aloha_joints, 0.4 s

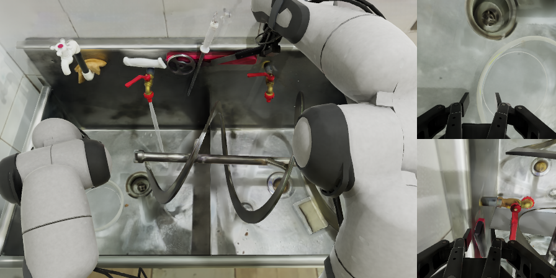R joints -5 35 5 -81 12 126 81, 767 -182 554, 18 21 -96, -98 0 -18, 38. L joints 17 79 12 -80 -18 143 111, 504 485 58, -22 -7 -97, -94 -24 23, 49. Camera 73 3 1250, 47 -1 -88, -1 -100 0
[0.297, 1.378, 0.203, -1.388, -0.313, 2.502, 1.939, 0.56, -0.088, 0.607, 0.088, -1.416, 0.213, 2.191, 1.406, 0.43]

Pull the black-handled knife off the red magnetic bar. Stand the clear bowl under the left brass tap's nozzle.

[0.292, 1.403, 0.206, -1.372, -0.318, 2.537, 1.927, 0.52, -0.084, 0.603, 0.087, -1.436, 0.210, 2.229, 1.402, 0.38]
